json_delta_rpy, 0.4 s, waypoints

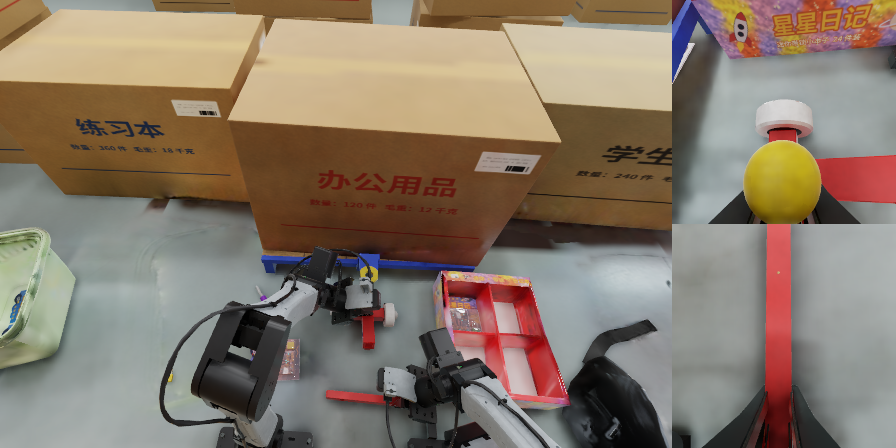R 105 -82 22, -4 49 -87, 100 -5 -7, 16. L 297 -13 79, 10 -77 -63, -99 -2 -14, 19. Camera -57 55 863, 62 2 -79, 5 -100 1

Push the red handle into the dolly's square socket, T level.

{"right": {"position": {"x": -4.6, "y": 12.6, "z": 114.7}, "rotation": {"roll": -3.0, "pitch": -0.4, "yaw": -27.9}, "grip": 0.00}, "left": {"rotation": {"roll": 0.0, "pitch": 0.0, "yaw": 0.1}, "grip": 0.00}}
